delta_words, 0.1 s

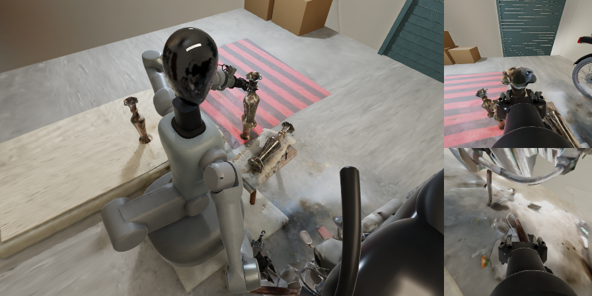R 272 1377 240, 59 67 -46, -32 -33 -89, 57. L 189 833 1133, 75 50 43, 50 0 -86, 50. Camera 1479, 0 78 63, 100 0 0

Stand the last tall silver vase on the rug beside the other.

R right 0 open 1 L left 23 down 26 away 21 cw 1 tipleft 1 close 42
